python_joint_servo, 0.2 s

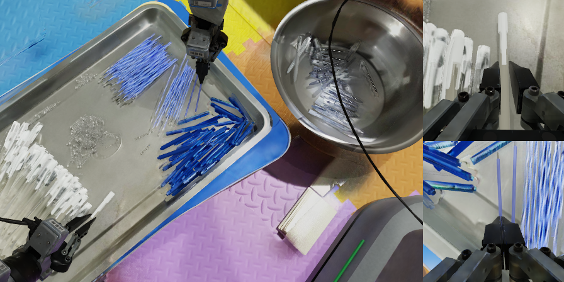R joints 20 61 -75 53 34 14 -76, 541 -117 13, -24 43 -87, 87 49 0, 2. L joints 9 -35 29 -66 -23 0 77, 522 254 21, 3 -67 -74, -100 -4 -1, 10. Camera 324 125 734, 15 -20 -97, -78 -63 1
right.servo_j([0.352, 1.068, -1.307, 0.922, 0.587, 0.249, -1.332])
right.gripper.move(0.002)
left.servo_j([0.165, -0.618, 0.510, -1.144, -0.409, 0.001, 1.344])
left.gripper.move(0.010)

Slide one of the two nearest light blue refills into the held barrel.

right.servo_j([0.353, 1.068, -1.305, 0.924, 0.589, 0.249, -1.333])
right.gripper.move(0.000)
left.servo_j([0.165, -0.619, 0.510, -1.145, -0.410, 0.003, 1.344])
left.gripper.move(0.000)
